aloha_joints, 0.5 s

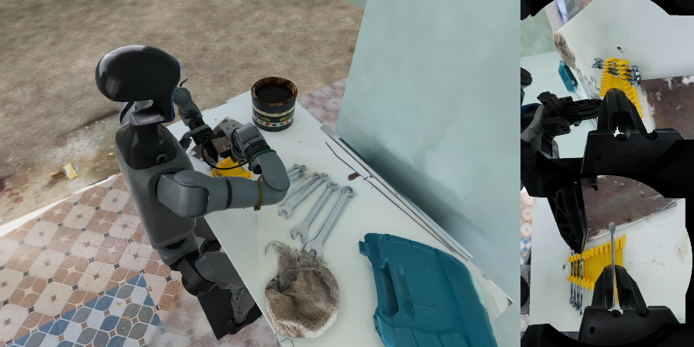R joints -75 -23 58 -12 57 72 18, 215 68 48, -3 49 -87, 100 2 -2, 5. L joints -53 95 -82 -20 59 -36 24, 167 101 44, 5 -82 -56, 12 57 -82, 0. Camera -66 -517 783, 34 53 -78, 84 -54 0
[-0.931, 1.651, -1.426, -0.347, 1.036, -0.628, 0.418, 0.00, -1.315, -0.394, 1.013, -0.214, 0.991, 1.252, 0.311, 0.07]

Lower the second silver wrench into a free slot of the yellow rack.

[-0.921, 1.655, -1.435, -0.340, 1.038, -0.623, 0.422, 0.00, -1.318, -0.384, 1.012, -0.207, 0.982, 1.249, 0.303, 0.00]
